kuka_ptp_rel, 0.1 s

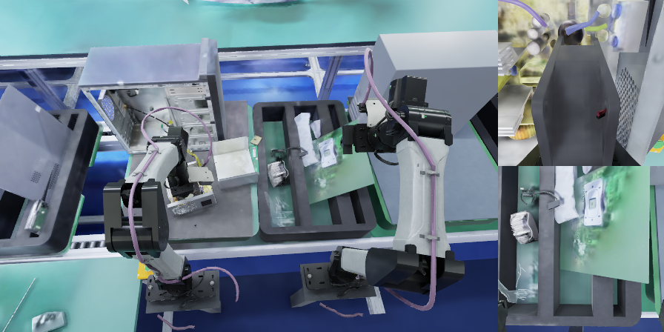R joints -13 75 91 -79 -7 -10, 277 -275 422, 48 1 -88, -2 -100 -3, 90. L joints -3 95 63 -60 -4 72, 276 229 199, -3 6 -100, -96 -27 1, 25. Camera -111 38 1001, 50 -3 -86, -6 -100 0

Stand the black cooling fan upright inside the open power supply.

L: PTP_REL {A1 -0.01, A2 0.13, A3 0.11, A4 -0.13, A5 -0.04, A6 -0.03}
L: GRIP(40.0)
